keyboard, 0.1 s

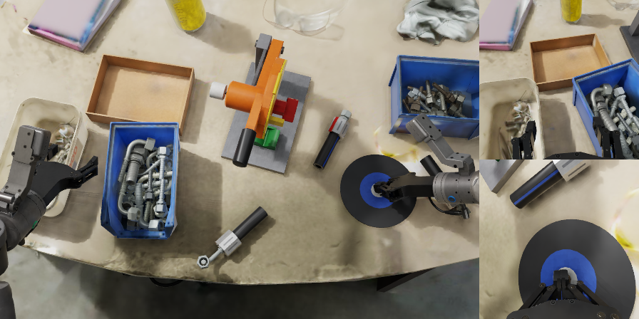R 280 1084 332, -63 74 21, 70 43 57, 0. L -299 946 348, 26 58 77, 95 -3 -30, 72. Camera 1100, 0 94 34, 100 0 0

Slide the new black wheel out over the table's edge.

R> f5
